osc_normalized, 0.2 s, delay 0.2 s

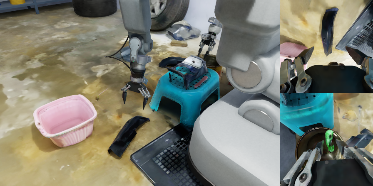R 389 -375 181, 5 40 -91, 100 -1 5, 43. L 314 273 152, -15 28 -95, -94 -35 4, 101. Camera -265 746 778, 61 -54 -59, -66 -75 0

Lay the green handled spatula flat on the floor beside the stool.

[-0.001, 0.013, -0.051, 0.000, 0.000, 0.000, 0.13, 0.000, 0.000, 0.000, 0.000, 0.000, 0.000, -1.00]
